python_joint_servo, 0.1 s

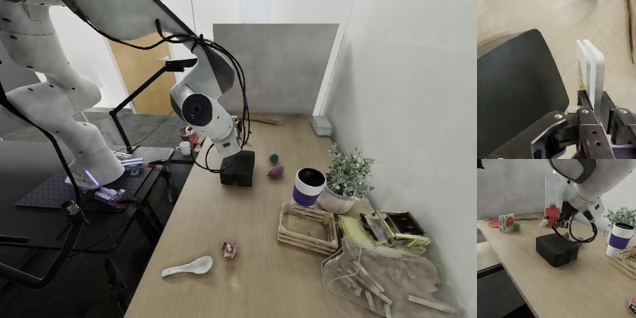R joints -14 16 6 -124 64 126 -27, 579 75 167, 19 73 -66, 38 56 73, 14. Camera 624 -523 539, -5 78 -62, 100 7 0
arm.servo_j([-0.246, 0.273, 0.110, -2.170, 1.110, 2.193, -0.475])
arm.gripper.move(0.014)

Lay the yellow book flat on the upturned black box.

arm.servo_j([-0.419, 0.506, 0.087, -1.970, 1.108, 1.810, -0.870])
arm.gripper.move(0.000)
